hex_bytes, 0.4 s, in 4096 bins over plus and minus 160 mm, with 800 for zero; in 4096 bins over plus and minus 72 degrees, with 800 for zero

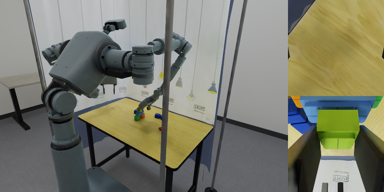R -34 590 1309, -55 69 47, -64 1 -77, 31. L -335 541 1578, -1 100 0, 100 1 4, 88. Camera 686, 0 34 94, 100 0 0

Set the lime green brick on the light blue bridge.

82281A82B7FF800806B83800800800800800800030
